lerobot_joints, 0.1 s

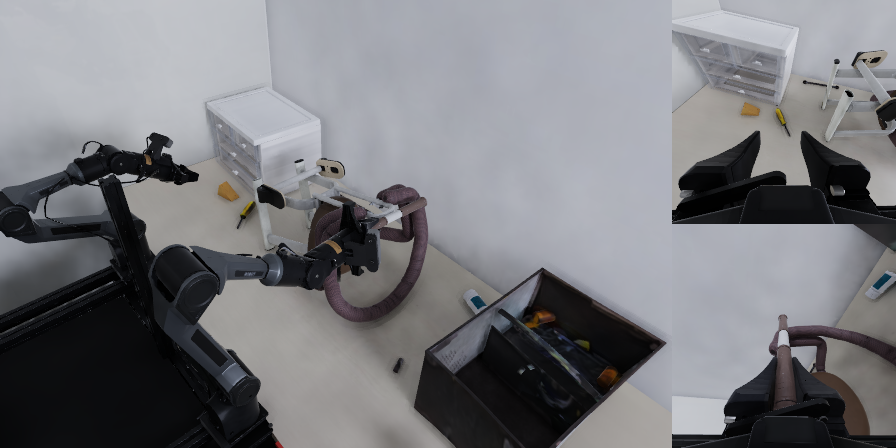R joints -3 74 -34 -17 -30 91, 392 -233 297, 97 22 -10, -4 -25 -97, 17. L joints 6 27 -22 0 34 -5, 198 328 228, 81 14 -56, 22 -97 8, 51. Camera -182 -852 953, 48 63 -61, 79 -61 0
{"right_j1.pos": -3.1, "right_j2.pos": 74.1, "right_j3.pos": -34.4, "right_j4.pos": -17.4, "right_j5.pos": -30.3, "right_j6.pos": 90.7, "right_grip.pos": 17, "left_j1.pos": 6.4, "left_j2.pos": 27.3, "left_j3.pos": -22.1, "left_j4.pos": -0.4, "left_j5.pos": 34.1, "left_j6.pos": -4.8, "left_grip.pos": 52}

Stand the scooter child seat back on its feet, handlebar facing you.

{"right_j1.pos": -0.5, "right_j2.pos": 73.8, "right_j3.pos": -40.8, "right_j4.pos": -17.4, "right_j5.pos": -23.2, "right_j6.pos": 88.9, "right_grip.pos": 0, "left_j1.pos": 6.4, "left_j2.pos": 27.3, "left_j3.pos": -22.1, "left_j4.pos": -0.4, "left_j5.pos": 34.1, "left_j6.pos": -4.8, "left_grip.pos": 52}
